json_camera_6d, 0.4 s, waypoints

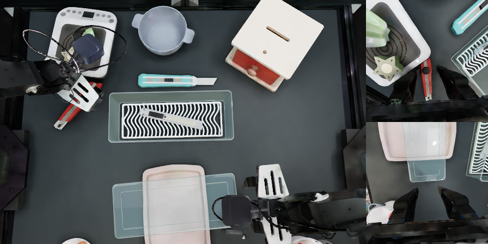R 144 173 616, -30 19 94, -9 -98 17, 53. L -230 -78 701, 19 -5 98, 77 63 -12, 48. Camera 697, -1 -16 -99
{"right": {"position": [0.144, 0.173, 0.616], "rotation": [-0.951, 0.032, -0.308, -0.088, -0.982, 0.170], "gripper": 0.053}, "left": {"position": [-0.230, -0.078, 0.701], "rotation": [0.611, -0.776, -0.156, 0.768, 0.629, -0.120], "gripper": 0.048}}

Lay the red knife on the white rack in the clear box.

{"right": {"position": [0.144, 0.173, 0.616], "rotation": [-0.951, 0.031, -0.308, -0.087, -0.982, 0.169], "gripper": 0.054}, "left": {"position": [-0.237, -0.076, 0.706], "rotation": [0.613, -0.778, -0.138, 0.770, 0.628, -0.113], "gripper": 0.044}}
